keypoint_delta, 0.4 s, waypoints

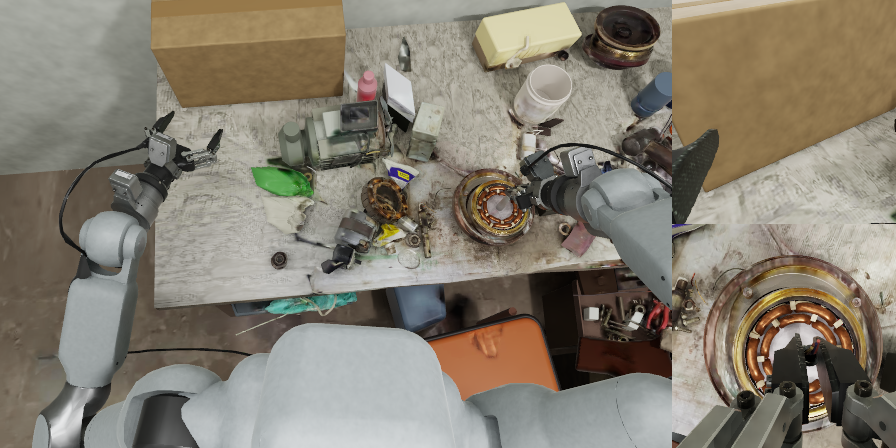R 364 951 369, -17 91 38, 91 -1 42, 12. L -259 911 502, 35 26 90, 93 0 -37, 100. Camera 1093, 1 95 30, 100 -2 0

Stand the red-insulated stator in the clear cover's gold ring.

R500500500470502485533501514
